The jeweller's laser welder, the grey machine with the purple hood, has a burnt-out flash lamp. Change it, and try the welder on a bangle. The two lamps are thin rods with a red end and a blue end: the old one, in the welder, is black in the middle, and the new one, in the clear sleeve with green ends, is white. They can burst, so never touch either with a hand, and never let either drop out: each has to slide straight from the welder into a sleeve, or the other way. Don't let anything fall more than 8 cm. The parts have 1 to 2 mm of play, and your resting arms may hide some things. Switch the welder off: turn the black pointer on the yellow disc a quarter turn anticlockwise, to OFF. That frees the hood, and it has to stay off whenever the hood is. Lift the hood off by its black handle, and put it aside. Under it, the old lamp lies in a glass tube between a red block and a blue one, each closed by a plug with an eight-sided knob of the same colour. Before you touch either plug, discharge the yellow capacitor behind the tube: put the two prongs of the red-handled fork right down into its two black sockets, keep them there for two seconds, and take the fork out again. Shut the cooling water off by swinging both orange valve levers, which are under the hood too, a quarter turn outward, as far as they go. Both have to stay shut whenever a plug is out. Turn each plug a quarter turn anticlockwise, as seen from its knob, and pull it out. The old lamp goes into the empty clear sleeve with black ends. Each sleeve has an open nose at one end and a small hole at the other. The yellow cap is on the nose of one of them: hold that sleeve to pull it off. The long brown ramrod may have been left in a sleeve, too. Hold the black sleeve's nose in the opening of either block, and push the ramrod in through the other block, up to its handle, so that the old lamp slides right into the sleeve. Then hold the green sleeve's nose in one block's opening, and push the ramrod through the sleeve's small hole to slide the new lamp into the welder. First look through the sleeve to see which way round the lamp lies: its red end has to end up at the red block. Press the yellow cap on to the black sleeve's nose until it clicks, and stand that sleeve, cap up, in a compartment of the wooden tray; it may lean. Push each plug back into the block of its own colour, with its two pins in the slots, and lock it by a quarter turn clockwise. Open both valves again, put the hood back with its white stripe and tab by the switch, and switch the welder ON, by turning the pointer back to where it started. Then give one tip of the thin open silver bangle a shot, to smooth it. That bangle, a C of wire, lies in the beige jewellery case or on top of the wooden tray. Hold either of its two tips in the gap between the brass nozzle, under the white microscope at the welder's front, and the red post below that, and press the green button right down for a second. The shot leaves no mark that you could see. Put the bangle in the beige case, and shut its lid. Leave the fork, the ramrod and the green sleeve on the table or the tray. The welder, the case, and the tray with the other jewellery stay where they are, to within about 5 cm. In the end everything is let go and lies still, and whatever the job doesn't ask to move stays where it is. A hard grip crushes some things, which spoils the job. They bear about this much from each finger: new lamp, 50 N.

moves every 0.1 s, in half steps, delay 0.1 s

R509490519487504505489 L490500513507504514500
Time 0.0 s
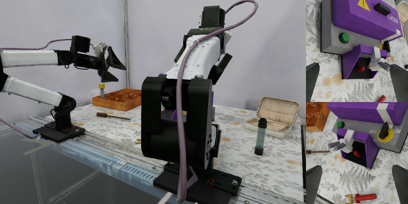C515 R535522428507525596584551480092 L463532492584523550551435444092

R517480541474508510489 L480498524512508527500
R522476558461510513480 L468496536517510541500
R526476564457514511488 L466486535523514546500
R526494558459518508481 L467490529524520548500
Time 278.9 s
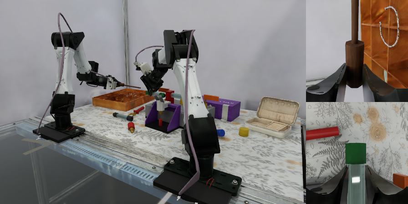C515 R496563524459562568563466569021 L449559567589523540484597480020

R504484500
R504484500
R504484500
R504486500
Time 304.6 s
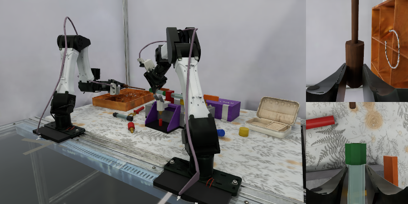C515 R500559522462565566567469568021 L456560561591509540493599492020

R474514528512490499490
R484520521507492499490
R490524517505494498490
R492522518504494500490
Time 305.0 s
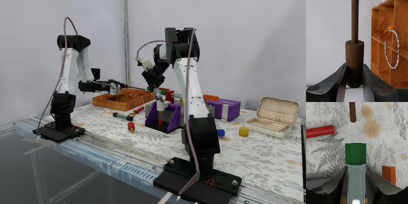C515 R498558524461562568566467568021 L456560561591509540493599492020

R491522516504494500490
R491522516503494499490
R491524516503494499490
R492524514503494499490
R492524514503494499490
R492524514503494499490
R492524514503494499490
R492524514503494499490
R492524514503494499490
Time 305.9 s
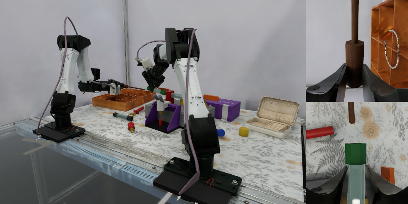C515 R498558525461561569566466567021 L456560561591509540493599492020

R492522512503494499490
R492512507
R493500506
R494490504
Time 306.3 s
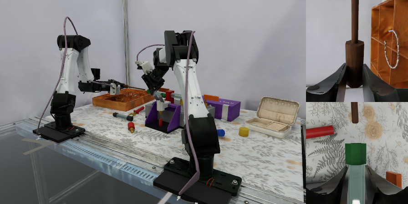C515 R497562526461562568564466568021 L456560561591509540493599492020

R495490502
R495492502
R496492500
R496492500
R496492500
R496492500
R496492500
R496492500
R496492500 L480486515499500502490
R496492500 L461474528497500501490
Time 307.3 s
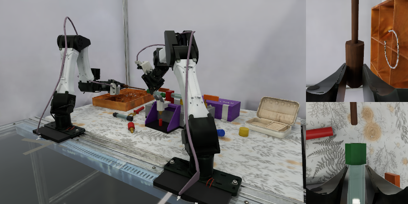C515 R497562526460561568564465568021 L456560561591509540493599492020

R490478493 L454468525494498504490
R487464490 L454452519497496503490
R480450480 L467448496494494504490
R475436473 L474452480489494506490
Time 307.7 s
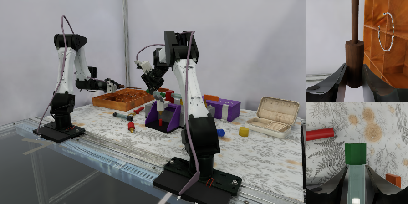C515 R496561526460561568564465569021 L449560563589514543493598484020

R467436457 L465466466477488507490
R463430446 L450482455466482511490
R460426438 L440502449457478513490
R461438432500508500490 L437516445451476515490
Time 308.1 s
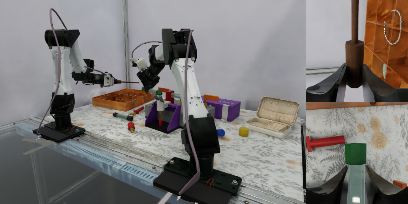C515 R489557523457560567561465571021 L444553559587520546491596475020

R460462429496510500490 L438530443445474515490
R461480432491510500490 L437534441442474516490
R468496444490510502490 L439532442444474516490
R477500454490510502490 L437524445447474515490
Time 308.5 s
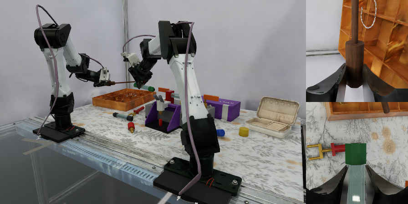C515 R480551514455560566560465572021 L436556550579537549491586451020

R471512456488510503490 L440516449451474515490
R461520456487508505490 L440516449454476514490
R470516460488508503490 L455510460465482510490
R458526457485506504490 L460508462469486510490
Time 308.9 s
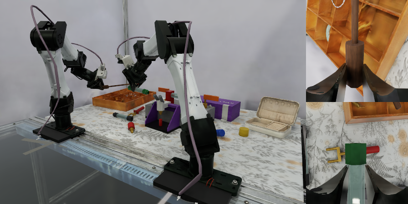C515 R472554509453562563560470574021 L427560543570554548493571430020

R455532460484506506490 L466506465472488509490
R449546457480504506490 L463502466474486510490
R466544465483506503490 L473494477484490506490
R461558465479504502490 L471494476484490506490
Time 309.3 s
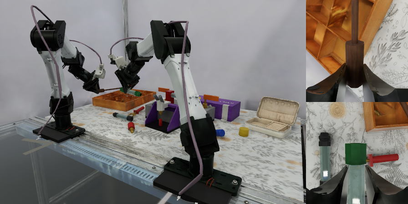C515 R463555504449563559559475577021 L422564537564564542496558418020

R455568464477504503490 L469496475481490507490
R444578459474502504490 L464498473477486507490
R458564468479502504490 L471492481484490506490
R449552466480502506490 L471498476480490506490
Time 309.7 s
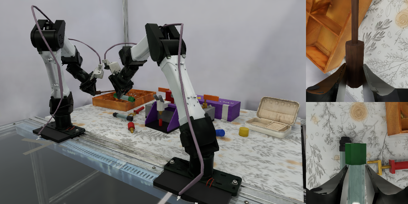C515 R455563500448567553557482580021 L418565533559571539499549413020

R446542469483502508490 L471504472478488505490
R434544466481500509490 L466506469473486506490
R452538476483502508490 L473506477479488504490
R448544470483500508490 L471510472473488506490
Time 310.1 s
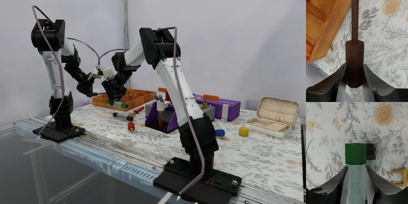C515 R447569495445569547556489582021 L414567528555576534503540408020

R449550468481500507490 L468514468471486507490
R446550469481500507490 L466516465469484506490
R460562477484502506490 L456524456464480508490
R471570481487502505490 L453532448457478507490
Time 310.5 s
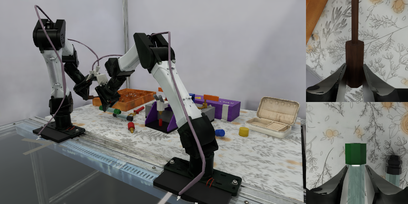C515 R439576491442571541554495584021 L410570524550582528508528404020

R488562488492504503490 L455532449459480508490
R499558493493504501490 L460530453462482507490
R506550492491506500490 L471524463471486507490
R509540491492506499490 L475524469476488505490
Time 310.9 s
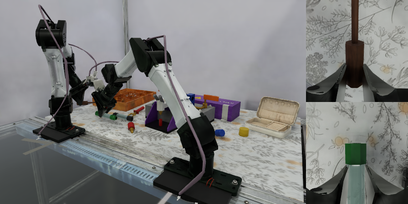C515 R435582490440570540553497585021 L403576518544588517516511402020

R510532487492504499490 L484528477481492503490
R510528487492504499490 L489532480485494500490
R510528487492504499490 L495534482487496499490
R511526485490504498490 L498530486492496499490
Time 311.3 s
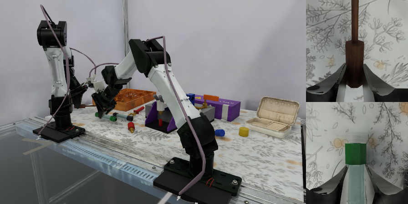C515 R435583491440569540554497584021 L401580515542590512519504402020

R511528485490504498490 L496524489494496499490
R512528483490504498537 L497520492
R512528483491504496537 L499522493
R512528483491504496534 L499524493
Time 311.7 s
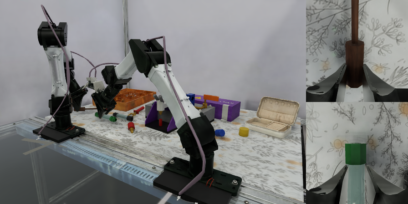C515 R434583491440569540553497584038 L401584515541591511520503402020

R514530484489504495500 L500522491
R516530485489506495500 L500514491
R516530485489506495500 L500508491
R515530482489504495500 L501504492
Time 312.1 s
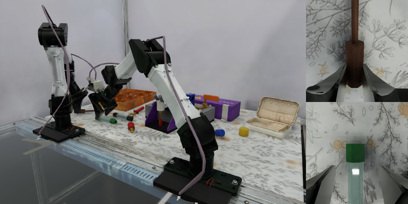C515 R434582491440569540553497584057 L400586515541591511521503402020

R514530484489504495500 L501504492
R514530484489504495500 L500504489495498498537
R514530484489504495500 L500504489495500498537
R514530484489504495500 L501504487495500498534
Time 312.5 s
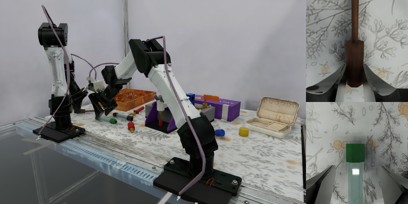C515 R434582491440569540553497584057 L400586515541591512521504402036

R514530484489504495500 L501504487495500498505
R514530484489504495500 L501504487495500498500
R514528484491504496500 L501504487495500498500
R511524485491502496500 L501504487495500498500
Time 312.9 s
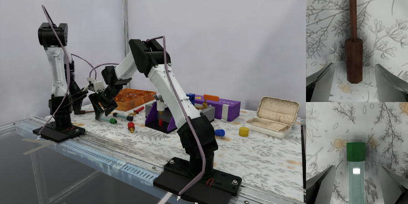C515 R435584490440569540554498584057 L400586515541591512521504402053

R509516491495502498500 L501504487495500498500
R503506497 L502504490
R503502497 L504502491
R503502499 L503502493
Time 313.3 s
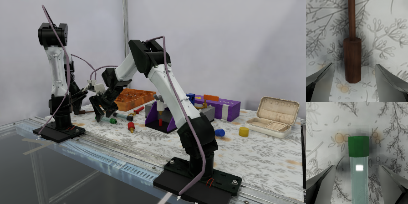C515 R436586489441571539555500584057 L400587515541591511521502402053

R503502497 L502500495
L502500495
R503502499 L502500495
L504500495
L504500495
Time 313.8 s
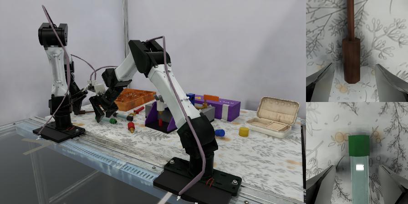C515 R436586489441571538555500584057 L400587514541591510521502402053

L504500495
L504500495
L503500497
L503498497
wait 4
R503474499 L502460501501500498500
R503450499 L504424502501498498500
R503424499 L507414503500494500500
R500398504 L508418510504490502500
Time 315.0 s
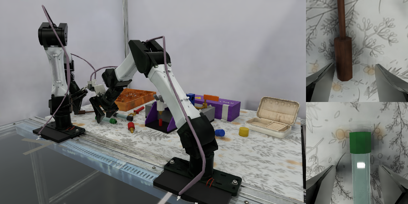C515 R436587488442573537555501584057 L401583513542591508522498402053

R497400507507500503500 L513446501500486500500
R497412507509500504500 L516468494496484500500
R498426505509500504500 L523476497495476502500
R497432507508500506500 L529478504497468503500
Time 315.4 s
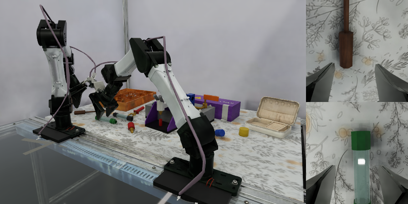C515 R437582487444575535555502583057 L402577512541591509527497404053

R510420487510504507500 L531480505496462505500
R524408467511506509500 L529486504496458505500
R537398447511510509500 L527494503495456506500
R524400467515508511500 L517496506498464505500
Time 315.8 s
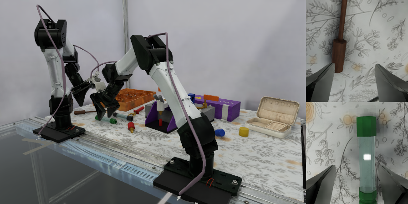C515 R440582482445577533556505583057 L407575511539591510540492409053

R519402473518510513500 L517494510499464506500
R525416469517512512500 L517494512500464504500
R541434448510514507500 L525494509499460506500
R527436464510512507500 L519494511502468505500
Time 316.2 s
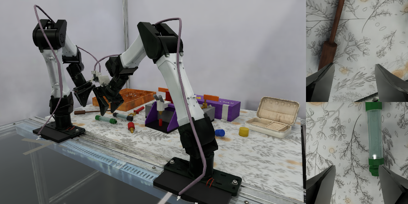C515 R446574474445576536559505581057 L411575509536593510553488416053

R526430468512512508500 L519494511500466504500
R532436464511512505500 L518494513500464504500
R551450446504514502500 L524496511500462504500
R537454462505512502500 L518496513503470503500
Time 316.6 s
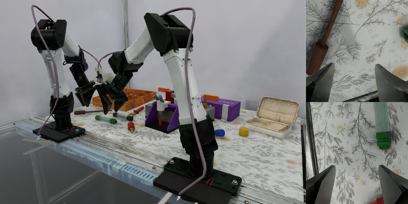C515 R452569466446576537563506578057 L414575508533594510564485425053

R540454459504512502500 L520494514503468503500
R547464453501514498500 L522492514503464503500
R564472437495516496500 L527494512500462504500
R550472452497514497500 L522494514503470503500
